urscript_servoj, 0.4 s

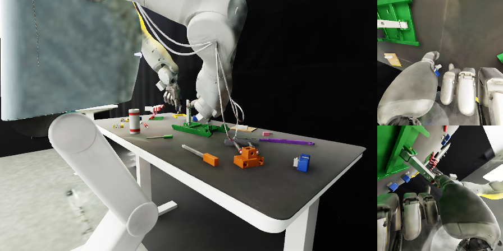R joints 67 -35 -14 75 -55 -24 23, 467 15 110, -6 93 -36, -100 -7 -1, 25, tips -36 -79 201, -32 -108 200, -18 -75 101, 2 -78 93, 20 -85 82. L joints 112 -14 -74 69 0 5 -26, 528 214 68, -27 -27 -92, 60 70 -39, 44, tips -50 75 198, -50 129 199, -21 77 100, 0 79 94, 18 86 83. Camera -139 -683 200, 63 75 -19, 77 -64 0
servoj([1.1698, -0.6087, -0.2406, 1.3161, -0.9661, -0.4154, 0.3968]) # right
rq_move(188) # right
set_thumb([-0.036, -0.079, 0.201]) # right
set_index([-0.032, -0.108, 0.200]) # right
set_middle([-0.018, -0.075, 0.101]) # right
set_ring([0.002, -0.078, 0.093]) # right
set_little([0.020, -0.085, 0.082]) # right
servoj([1.9486, -0.2372, -1.2898, 1.2051, 0.0037, 0.0872, -0.4544]) # left
rq_move(138) # left
set_thumb([-0.050, 0.075, 0.198]) # left
set_index([-0.050, 0.129, 0.199]) # left
set_middle([-0.021, 0.077, 0.100]) # left
set_ring([0.000, 0.079, 0.094]) # left
set_little([0.018, 0.086, 0.083]) # left

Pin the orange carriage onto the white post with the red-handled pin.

servoj([1.1904, -0.6579, -0.2390, 1.3580, -0.9648, -0.3991, 0.3974]) # right
rq_move(183) # right
servoj([1.9855, -0.2612, -1.3099, 1.2949, -0.0502, 0.0321, -0.3890]) # left
rq_move(180) # left
set_thumb([-0.046, 0.082, 0.195]) # left
set_index([-0.046, 0.119, 0.197]) # left
